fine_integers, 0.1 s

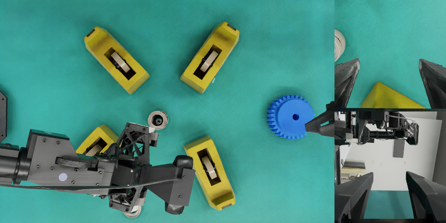R -14 -226 234, -25 96 12, -7 -14 99, 37. L -88 59 85, -5 -22 -97, -98 20 0, 64. Camera -1 13 722, 2 0 -100, 1 -100 0
-1401,-22618,23397,3598,-19807,-22627,3658,-8832,5917,8476,18714,-22858,2172,6443

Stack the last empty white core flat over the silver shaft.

-1092,-22398,23009,3367,-19966,-22413,3700,-15525,7144,8518,16515,-24119,2043,6478
